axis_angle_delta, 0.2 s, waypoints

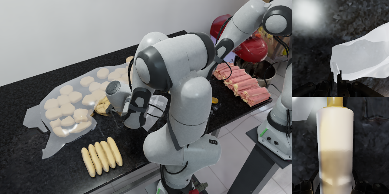R 449 -92 35, 0 -2 -100, 65 -76 2, 59. L 370 291 61, 6 -31 -95, 43 -85 31, 9. Camera -327 629 1057, 61 -34 -72, -49 -87 0

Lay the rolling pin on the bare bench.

right position: 0.0 0.2 0.0; rotation: 0.66 0.41 0.63 1.2; gripper: 1.8
left position: 0.0 0.4 -0.1; rotation: -0.26 0.06 -0.96 0.4; gripper: 0.0
